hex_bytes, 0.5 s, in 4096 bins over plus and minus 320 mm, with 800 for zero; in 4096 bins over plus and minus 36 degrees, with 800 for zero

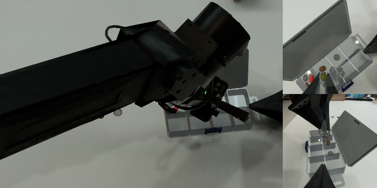R 180 665 351, -97 22 8, 8 0 100, 0. L 88 642 356, 25 90 36, 83 -1 -55, 10. Camera 695, 0 87 49, 100 0 0

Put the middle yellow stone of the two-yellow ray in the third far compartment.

7FF7FE7FD800805805FFF7F986D8B27F7803828EF9
